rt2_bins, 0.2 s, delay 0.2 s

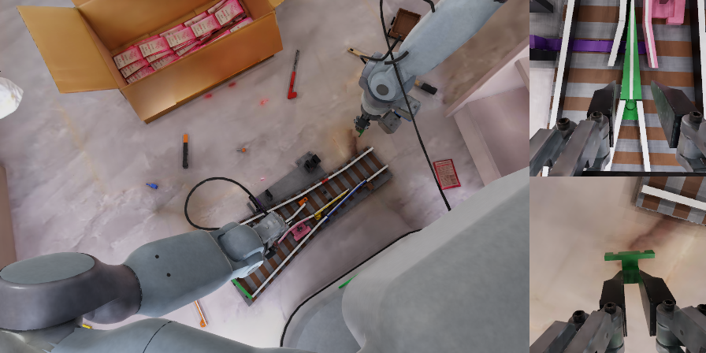R 345 -249 70, 2 -1 -100, -37 93 -1, 13. L 223 139 70, 2 -26 -97, -99 -11 1, 29. Camera 151 199 1089, 21 -14 -97, -55 -84 0

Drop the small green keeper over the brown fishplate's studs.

0 107 140 127 127 128 118 255 128 128 128 128 128 128 183
